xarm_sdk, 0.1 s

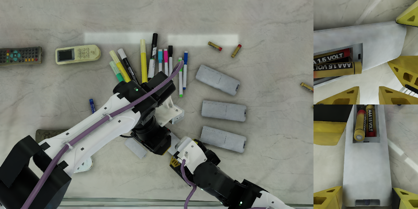R 185 -58 14, 52 53 -67, 72 -70 1, 44. L 201 4 41, -39 -29 -87, -55 -68 48, 17. Camera 151 -1 847, 20 1 -98, 0 -100 -1
right.set_servo_cartesian([185.1, -58.4, 13.9, 179.6, -48.3, 46.2])
right.set_gripper_position(404)
left.set_servo_cartesian([201.2, 3.6, 41.2, 151.3, 6.3, -42.2])
left.set_gripper_position(153)

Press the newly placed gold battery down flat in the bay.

right.set_servo_cartesian([185.2, -58.4, 14.0, 179.5, -48.3, 46.1])
right.set_gripper_position(319)
left.set_servo_cartesian([215.6, -16.7, 51.2, 150.2, 0.7, -42.9])
left.set_gripper_position(151)
